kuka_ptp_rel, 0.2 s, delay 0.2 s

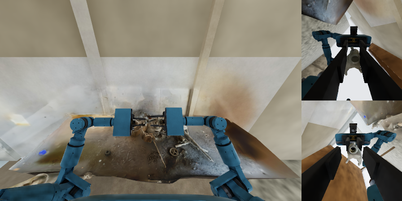R joints 137 -95 67 95 83 -68 -80, 440 -8 350, 0 100 0, -71 0 -71, 38. L joints -115 -94 111 -117 -77 73 -100, 440 39 344, 0 -100 0, 71 0 71, 22. Torso joints 330. Base. Camera 53 2 697, 87 0 -49, 0 -100 0

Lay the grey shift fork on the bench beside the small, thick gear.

R: GRIP(38.2)
L: PTP_REL {A1 -1.11, A2 0.64, A3 2.50, A4 1.78, A5 3.23, A6 3.10, A7 2.23}
L: GRIP(14.5)
